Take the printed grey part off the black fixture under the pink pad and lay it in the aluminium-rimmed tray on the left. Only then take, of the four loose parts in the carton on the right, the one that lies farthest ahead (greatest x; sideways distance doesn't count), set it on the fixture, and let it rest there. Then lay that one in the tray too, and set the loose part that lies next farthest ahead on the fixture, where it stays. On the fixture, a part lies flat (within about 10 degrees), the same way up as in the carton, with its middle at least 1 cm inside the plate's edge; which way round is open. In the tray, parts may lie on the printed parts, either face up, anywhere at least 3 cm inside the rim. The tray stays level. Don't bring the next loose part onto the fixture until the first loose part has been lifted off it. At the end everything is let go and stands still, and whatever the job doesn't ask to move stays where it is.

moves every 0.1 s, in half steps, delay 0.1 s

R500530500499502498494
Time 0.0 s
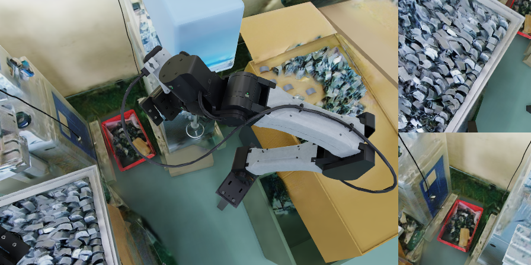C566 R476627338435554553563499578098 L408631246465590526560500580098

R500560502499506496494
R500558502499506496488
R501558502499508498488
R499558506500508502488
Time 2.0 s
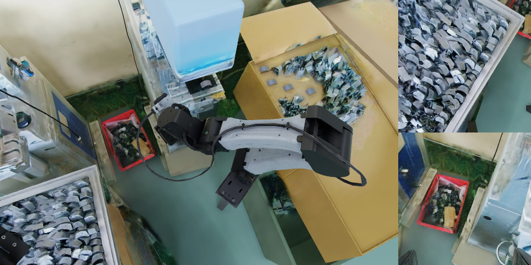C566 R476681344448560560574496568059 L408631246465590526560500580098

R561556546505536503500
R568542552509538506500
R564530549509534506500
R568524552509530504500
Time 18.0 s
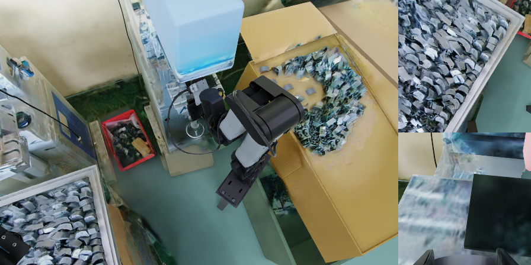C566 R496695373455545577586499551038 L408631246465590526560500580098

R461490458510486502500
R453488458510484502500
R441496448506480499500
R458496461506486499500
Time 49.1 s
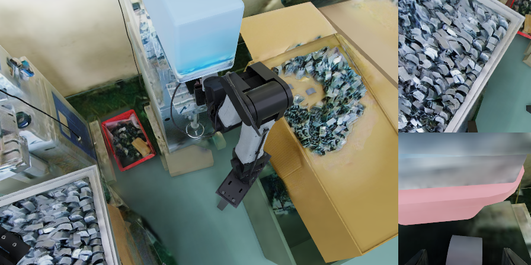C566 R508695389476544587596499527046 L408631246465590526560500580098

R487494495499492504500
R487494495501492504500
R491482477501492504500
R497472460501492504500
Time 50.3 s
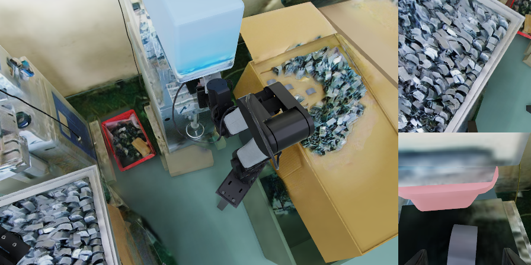C566 R509689383475542587596499528046 L408631246465590526560500580098

R496510476496494501500
R496510476496494501500
R495508478498494501500
R495506478497494503500
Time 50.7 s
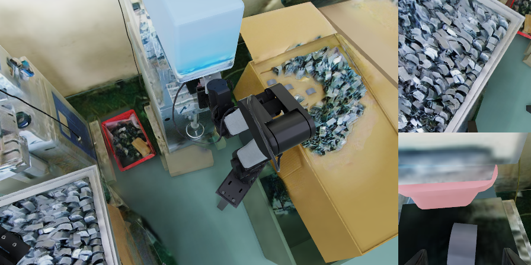C566 R509689383475543587596499528046 L408631246465590526560500580098

R495506478498494501500
R495506478498494501500
R495506478497494503500
R495508478498494501500
R495508478498494501500
R495508478498494501500
R495508478498494501500
R493512496498500501500
R488512516497506503500
R491514529497510503500
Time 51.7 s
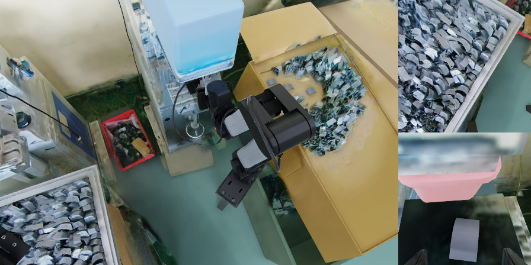C566 R509691382475544586596499528046 L408631246465590526560500580098

R491510535497512503500
R491502535501510504500
R491502529501508504500
R492504525500506502500
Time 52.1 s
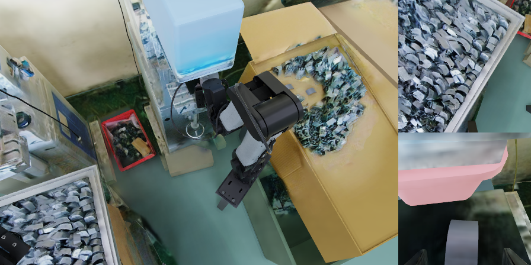C566 R509694385479546586597499524046 L408631246465590526560500580098

R491502520
R489502518
R490506514501502504500
R491508512
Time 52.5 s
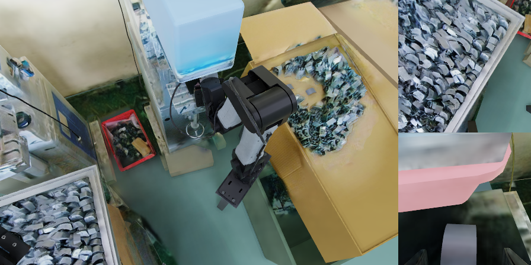C566 R509696387482547586598499521046 L408631246465590526560500580098

R491502510
R491496510
R491494510
R491494510
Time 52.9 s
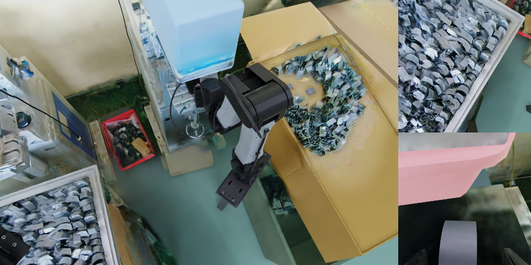C566 R509697387482547586598499521046 L408631246465590526560500580098

R491494510
R491494510
R491494510
R492494508
R492496506
R492496506
R492496506
R492496506
R494496507
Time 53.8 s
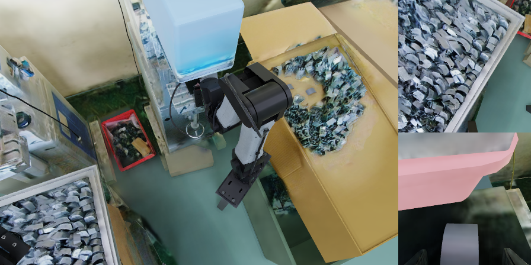C566 R508697388482547586598500521046 L408631246465590526560500580098

R495496505
R497496503
R497496503
R497496503
R497496503
R497498503
R497498503
R497498503
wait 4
R498504500
R498508500
R498506500498500500494
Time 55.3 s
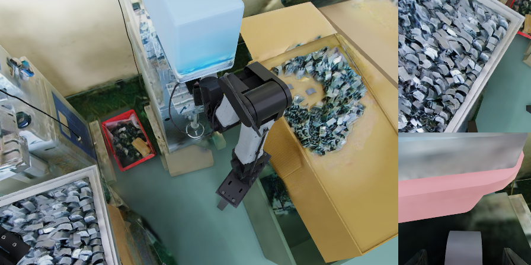C566 R508697388481546587598501521046 L408631246465590526560500580098

R500504498498500500494
R500502498500500500488
R500502498500500500488
R500502498500500500488
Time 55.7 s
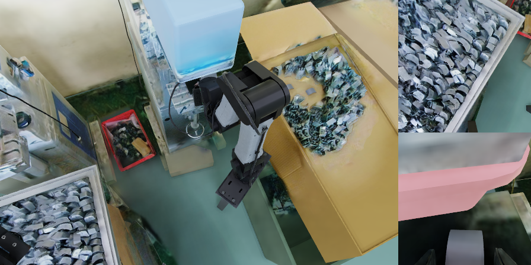C566 R508697389481546587598501521033 L408631246465590526560500580098

R500502498498500500488
R500502498498500500488
R500502498498500500488
R500502498500500498489
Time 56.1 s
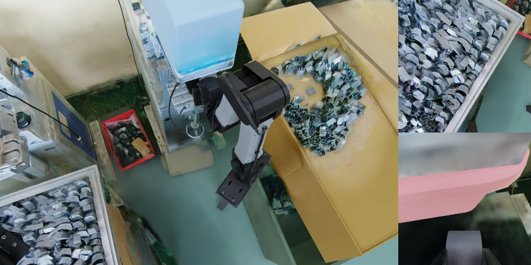C566 R508697389481546587598501521021 L408631246465590526560500580098

R500502498500500498494
R501502496499500498494
R496490483500498498494
R489476469502494499504
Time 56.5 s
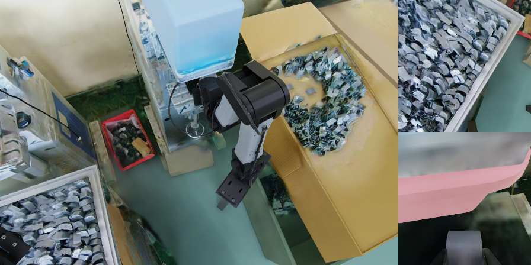C566 R507697388481546587598501521021 L408631246465590526560500580098

R474472446506488499500
R468476430510484500500
R472492429506486499500
R472498431507486498500
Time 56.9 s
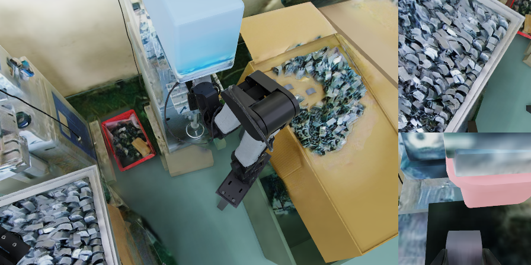C566 R500692381473543586596500529021 L408631246465590526560500580098

R467496434508484500500
R462502429508482500500
R482506448505490497500
R479512450503490497500
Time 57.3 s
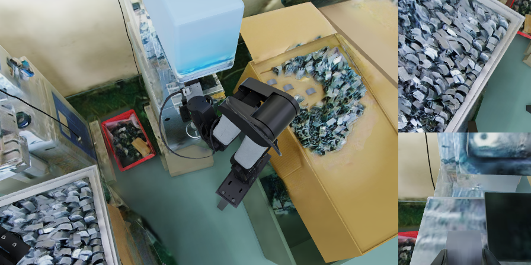C566 R491690371461536585591500541021 L408631246465590526560500580098

R474518446501488494500
R460520437501482494500
R480520454501490494500
R479518458499490494500
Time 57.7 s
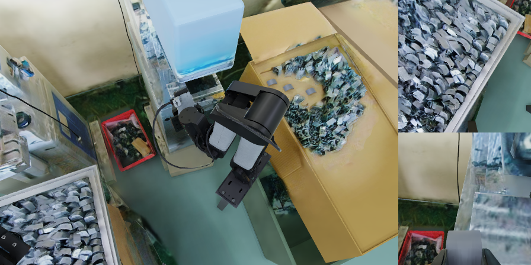C566 R482690363452533581586499551021 L408631246465590526560500580098

R470520456500486492500
R453516449499480494500
R467512467499486496500
R455502473500486498500
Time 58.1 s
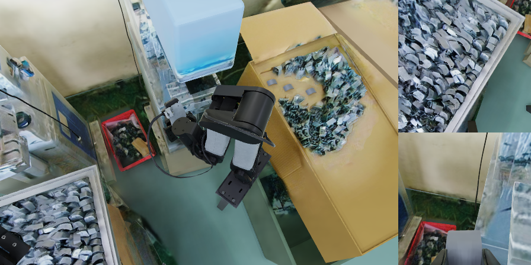C566 R475692355445535576580497560021 L408631246465590526560500580098

R446506470499484498500
R431510463497478495500
R453508472497484495500
R449510471495482495500
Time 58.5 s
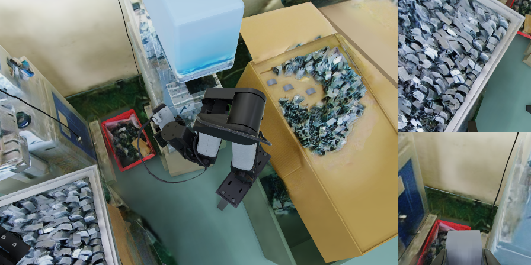C566 R465692350438535570574497567021 L408631246465590526560500580098

R439512464493478494500
R424512459493474494500
R444510468495478497500
R445514464495478495500
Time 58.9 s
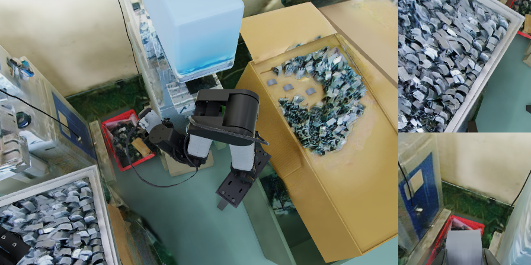C566 R455693345432538563567496574021 L408631246465590526560500580098

R440522459494476492500
R426522451494472492500
R445516462495478495500
R450518459495478495500
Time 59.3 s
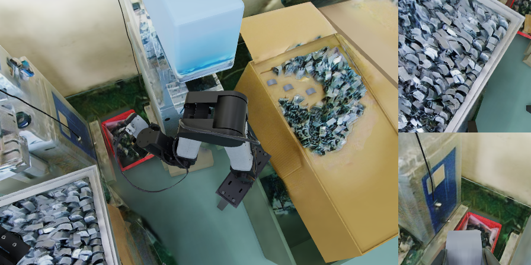C566 R444696340427541554558497581021 L408631246465590526560500580098

R448524452496476493500
R436530443496474491500
R453524456498478493500
R456524452499480494500
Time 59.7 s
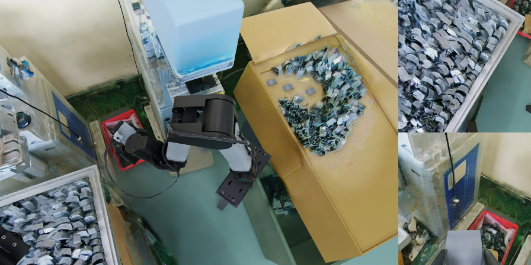C566 R435698333423544545550498587021 L408631246465590526560500580098

R455528448499478494500
R443532437499474494500
R462526454499480494500
R463528450499480494500
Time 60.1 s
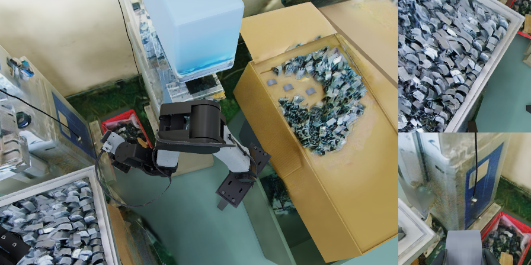C566 R427702325419545537541499591021 L408631246465590526560500580098

R460532445499480494500
R451538432499476494500
R467532449501480494500
R467530449501480494500
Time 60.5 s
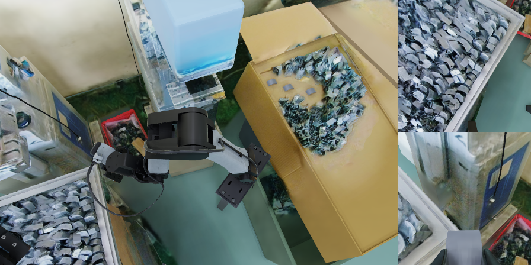C566 R419706316416546529533500594021 L408631246465590526560500580098

R462532443501480494500
R453538431501478494500
R470532447501482494500
R472534448501480494500
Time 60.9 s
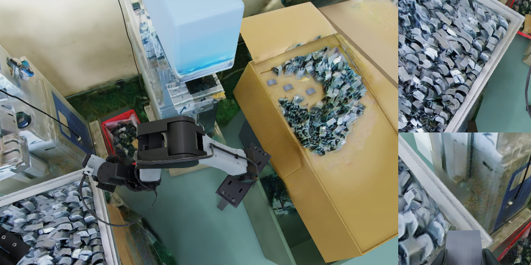C566 R412709307414547522525500597021 L408631246465590526560500580098

R466534444501480494500
R459540432501476494500
R473534444501480494500
R472534446501480494500
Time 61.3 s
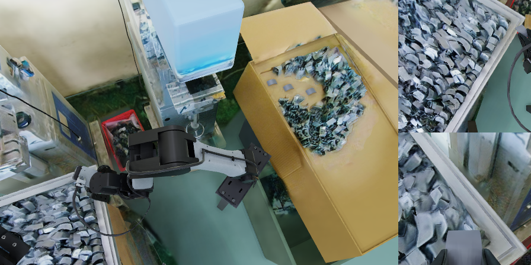C566 R406714299413547515517500599021 L408631246465590526560500580098

R467538442501480494500
R459542430501476494500
R476536447501480494500
R476536447501480494500
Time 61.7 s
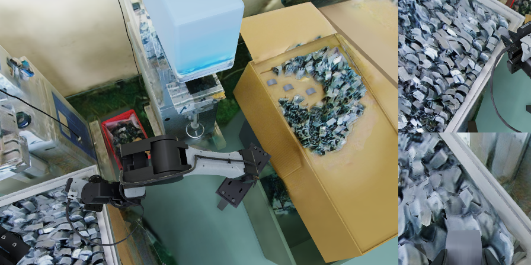C566 R399718290413548507509501600021 L408631246465590526560500580098

R468540445501480494500
R467542442503480495500
R474548440503478495500
R478548447501480494500
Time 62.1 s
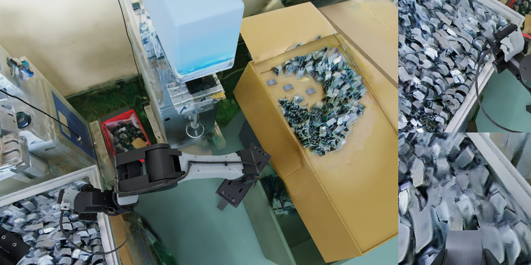C566 R393722282413549501501501600021 L408631246465590526560500580098

R480546456501482494500
R486544466501484494500
R491540471503486497500
R496538476503488497500
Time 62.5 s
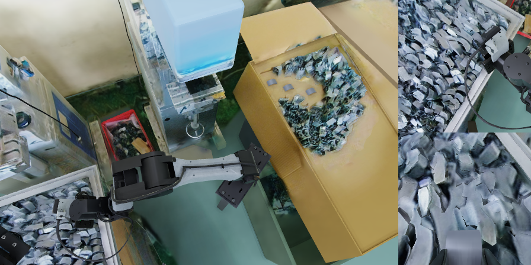C566 R389728276413549495495502600021 L408631246465590526560500580098

R498536481503490495500
R500530484503490495500
R499528487503492497500
R501530488503492497500
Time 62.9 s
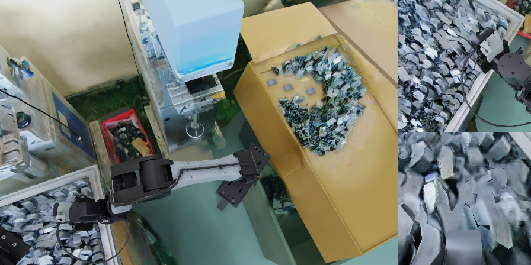C566 R388731274414550493493501600021 L408631246465590526560500580098

R505534489503492497500
R505534489503492497500
R504526491501492496500
R502516490500492498500
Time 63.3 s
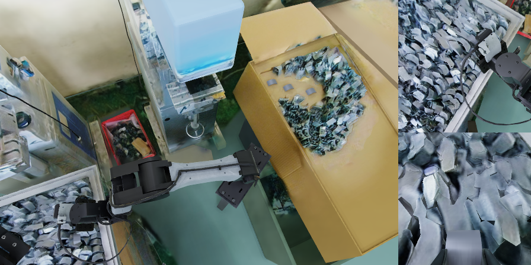C566 R388734274414551493493501600021 L408631246465590526560500580098

R502510490502494499500
R502510492502494499500
R503512495502494499500
R503512495502494499500
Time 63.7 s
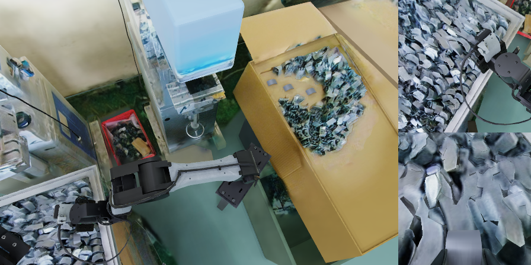C566 R387734273414550492492501600021 L408631246465590526560500580098

R505514495502494499500
R505512495502494499500
R505514495502494499500
R505514495503494497500
R505514495503494497500
R505514495503494497500
R505514495503494497500
R505514495503494497526
R505514495503494497526
R505514495502494499514
R505514495
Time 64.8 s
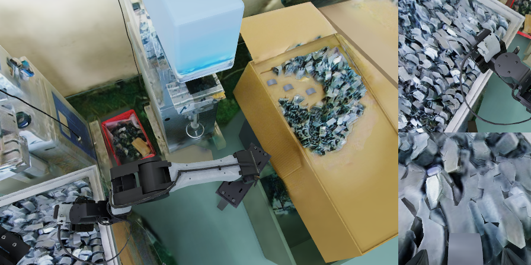C566 R387734273414550492491501600046 L408631246465590526560500580098

R505512497
R502506499
R513478505500500498500
R525452516500504498500
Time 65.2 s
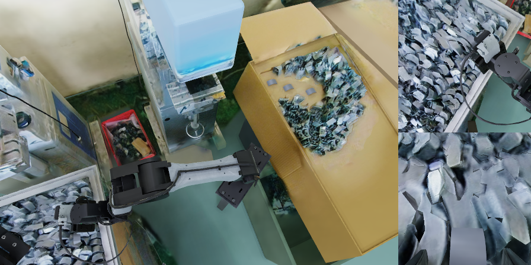C566 R388735273414551491490500599046 L408631246465590526560500580098

R551424545500514498500
R557388570500524502500
R548382580498530508500
R540396588498534510500
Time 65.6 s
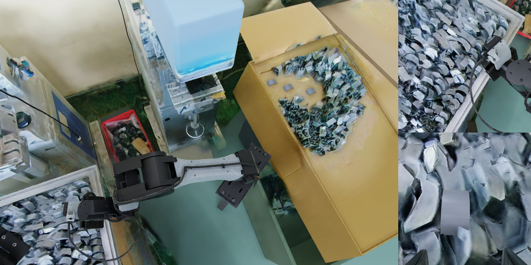C566 R398730277417556494492499600046 L408631246465590526560500580098

R546422591499534506500
R542448574499528504500
R540448572499530506500
R544444574499530506500
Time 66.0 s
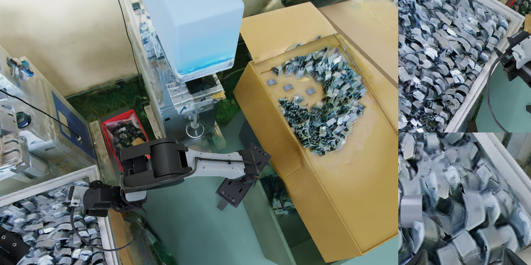C566 R404722287416555504504499600046 L408631246465590526560500580098

R551438585499534506500
R540440574498530508500
R542444574500530510500
R549450576500532508500
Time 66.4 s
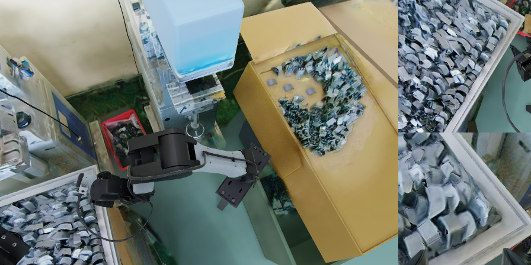C566 R411717296417555514516498599046 L408631246465590526560500580098

R562452585501534506500
R548452573499530506500
R548452572500530508500
R556454573500532508500
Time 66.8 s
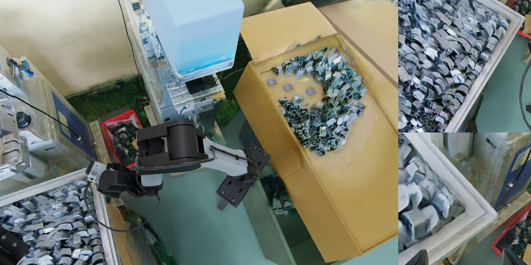C566 R418713306419554524527498596046 L408631246465590526560500580098

R569456581501534506500
R555460571501530506500
R555458569500530508500
R561460571500532508500
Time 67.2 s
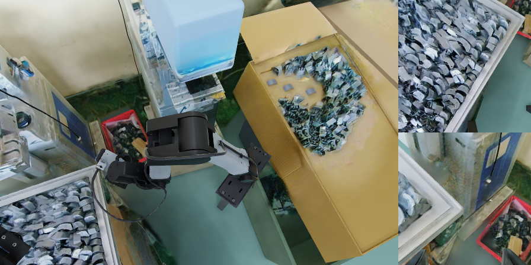C566 R426710315423554533538497592046 L408631246465590526560500580098

R573460580500536508500
R558462568502532509500
R560464566502532509500
R568466566502532509500
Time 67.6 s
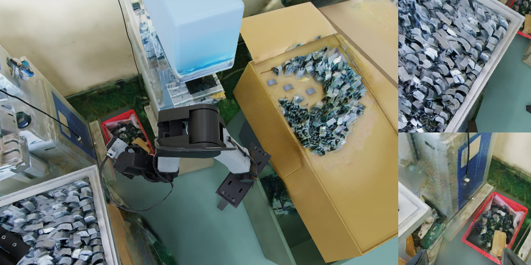C566 R434707324427553543549497587046 L408631246465590526560500580098

R580464575502536509500
R565466563502530509500
R565468561502530509500
R573470563504532509500
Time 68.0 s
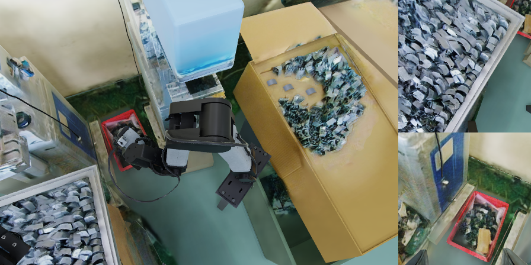C566 R442704332432552552560497580046 L408631246465590526560500580098

R584468570504536509500
R571472556504532507500
R573470555504532507500
R580472559504534507500
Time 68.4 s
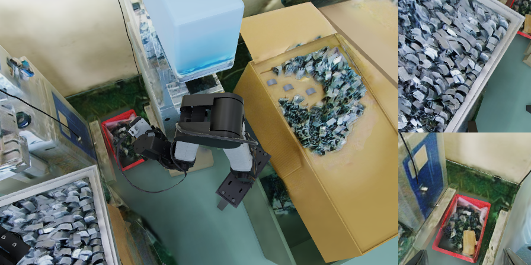C566 R451702341438549561569498572046 L408631246465590526560500580098

R593472566504538507500
R576476552502532507500
R577476548502532507500
R585478550504534507500
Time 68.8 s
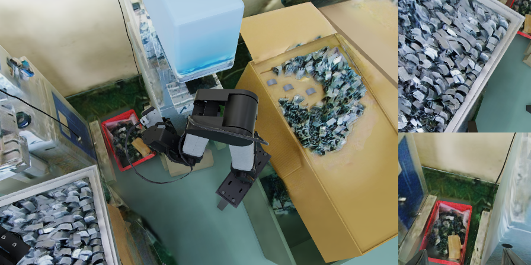C566 R460699349446547570579498562046 L408631246465590526560500580098

R598478555504538507500
R584482545505532505500
R582478543504532507500
R588478542505534505500
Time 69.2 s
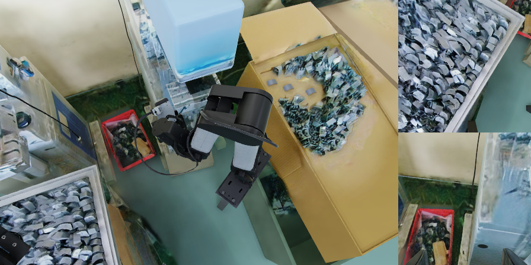C566 R471696356456545577587499550046 L408631246465590526560500580098

R600478547505540505500
R584484535505532505500
R587486532505534505500
R595488532503536503500
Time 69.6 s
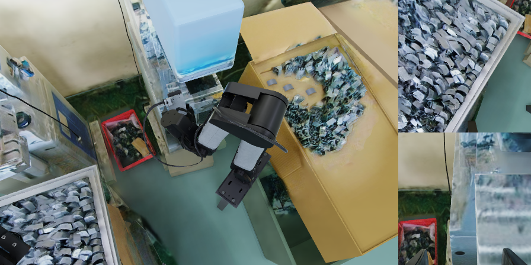C566 R481694363467543584593500537046 L408631246465590526560500580098

R604482538505540505500
R585486525505532505500
R585492521503532503500
R594496521503534503500
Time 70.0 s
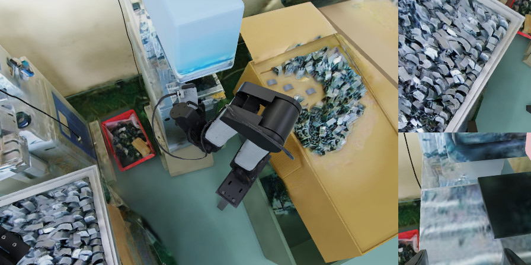C566 R492691369479541589597502523046 L408631246465590526560500580098

R609494525503540503500
R583496514503530503500
R582496510503532503500
R593502508501534502500
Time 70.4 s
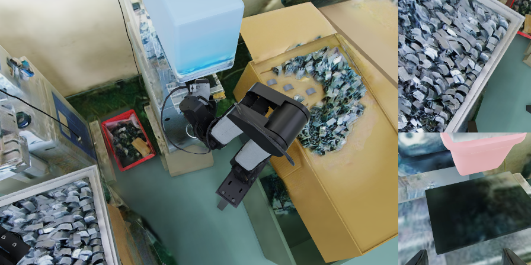C566 R503690374492540591600502508046 L408631246465590526560500580098

R610502513501540502500
R614506507501542502500
R611510502500542502500
R610512498499540504500
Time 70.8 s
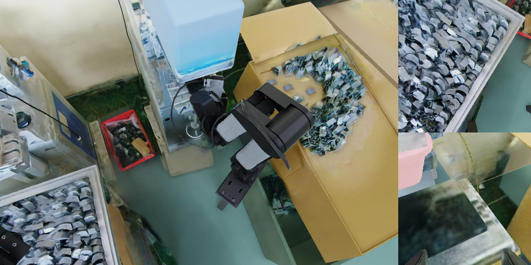C566 R517691377508540591599503490046 L408631246465590526560500580098

R610516496499540504500
R607522491497540503500
R601528490495538503500
R598534487493538504500
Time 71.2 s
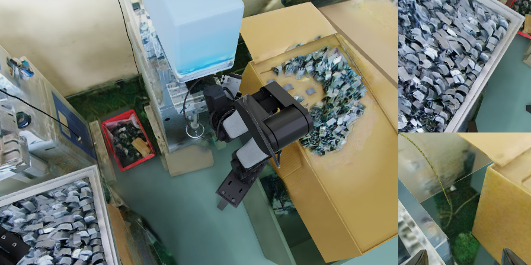C566 R533692380527540588595504469046 L408631246465590526560500580098

R596536486492536506500
R589534489492534506500
R585532496492536506500
R583528508494538509500
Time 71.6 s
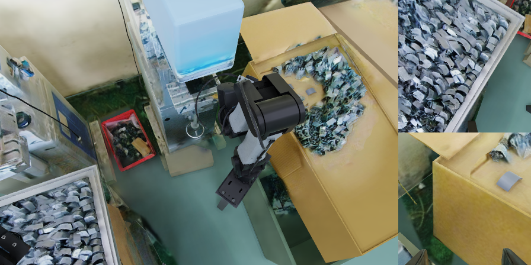C566 R548698379543546578587502451046 L408631246465590526560500580098

R570518515498534508500
R566516526496536509500
R565520537492538508500
R551508535498532508500
